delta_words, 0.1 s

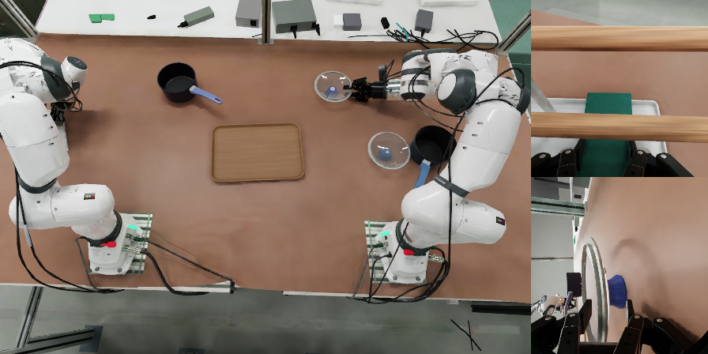R 376 1113 876, -88 38 27, 37 92 -11, 46. L -917 1134 725, -66 70 -27, -37 1 93, 50. Camera 1153, 1 93 38, 100 -1 0

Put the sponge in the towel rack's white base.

R right 2 up 4 near 1 tipaway 0 close 1 L left 1 tipaway 0 close 40
